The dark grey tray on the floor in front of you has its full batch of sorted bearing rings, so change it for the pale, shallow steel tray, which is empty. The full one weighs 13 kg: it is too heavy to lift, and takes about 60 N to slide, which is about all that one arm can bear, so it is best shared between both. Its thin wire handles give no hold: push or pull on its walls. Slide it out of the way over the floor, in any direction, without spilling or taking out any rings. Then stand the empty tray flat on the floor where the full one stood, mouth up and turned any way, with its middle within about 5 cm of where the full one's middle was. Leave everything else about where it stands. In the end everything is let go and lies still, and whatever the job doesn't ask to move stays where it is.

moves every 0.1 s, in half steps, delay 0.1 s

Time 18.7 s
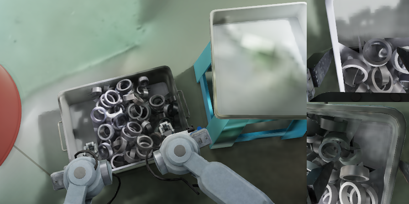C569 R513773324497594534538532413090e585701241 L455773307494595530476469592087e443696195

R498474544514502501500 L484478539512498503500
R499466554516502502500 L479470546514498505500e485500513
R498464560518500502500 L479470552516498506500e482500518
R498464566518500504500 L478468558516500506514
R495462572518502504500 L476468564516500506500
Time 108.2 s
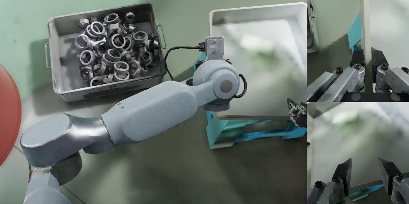C569 R589709333495569573595526482038e641652201 L541729371514581557599487494007e448666289

R498504524493494493500e532488563 L437484524502514500493
R500504522491494491500e535478570 L441482524502514498493
R500504522491496491500 L443482525504514500493
R498506524493496493500 L443480525504514500493
R496504522493494493500 L445478525504516500493e440450502
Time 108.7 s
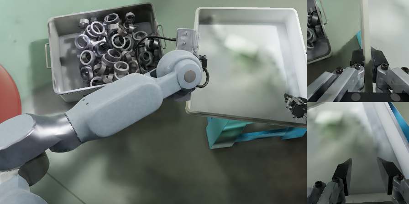C569 R589711338496575566597519484038e648649215 L526729375522581554597487480007e433661287

R498504520493496493500e526466565 L443478527504516500493e441444504
R498502518494496495500e525460555 L449478525504514500493
R501502512496496496500 L456480522502512498493
R501500506 L478482516502506498493
L493484513e493478507
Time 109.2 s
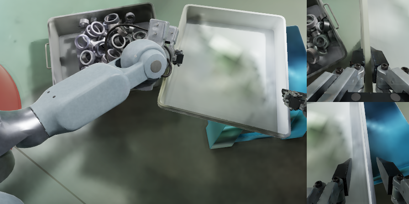C569 R589712341498578562598515486038e651645226 L514728379528581551594487470007e422653287

L505484511e499482510
L505484509
L505484509
L505484509
L505486509
L503488506
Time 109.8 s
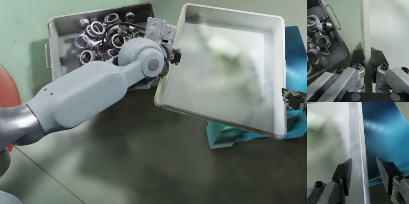C569 R589712341497578562598515486038e652645226 L514727379528581552594487470007e422651287

L502490504
L502494504
hold
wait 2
R500520516500500500507
R503540532
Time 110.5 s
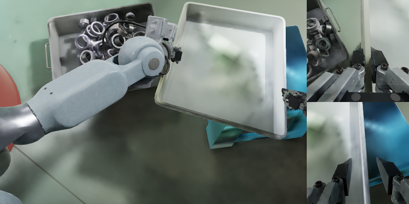C569 R589713342497578563598515486037e651647227 L514726380528580552594487469007e422651287

R502550538500500500490
R500550540500502500494
R496550538500502502492
R497546536500500502495e485532527
R497542530498500500492e487524527
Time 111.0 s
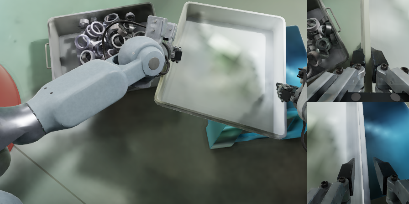C569 R589725352497578563598515486026e648654234 L514726380528580552594487470007e422651287

R497538530500500500495
R496522518500500502476
R500508504500500502478
R498500500500500500489
R504500500500502498493
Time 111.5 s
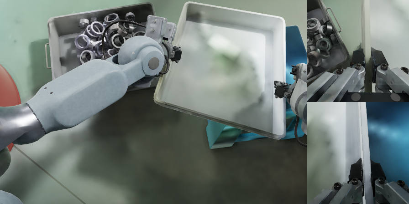C569 R588730355496578562598516486008e646658237 L514726380528580553594487470007e422651287

R504500500500502498493
R506500501500500498493
R506500501
R504500500
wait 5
R502484502 L500494498
R502470502 L500486498500500498494
R502458504 L500480502500500496494
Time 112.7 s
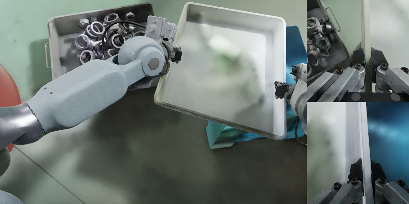C569 R588729354497579561598514486008e647657237 L515725379528580552594486470007e421650288

R499452508 L497480506e489466509
R497466508e511478509 L496490504e493468511
R495482508e507484509 L492498503
R493490505 L492506501
R493492505 L492506501
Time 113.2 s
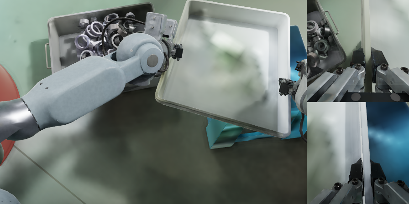C569 R589724354498579561598514486007e649653238 L515722380530580553594485469007e420646289

R495490506 L494504501
R495490508 L494504501
R495490506 L494504501
R497492506 L494504501
R498494504 L496504500
R498494504 L498504500
R498494504
R500494504
R500496502
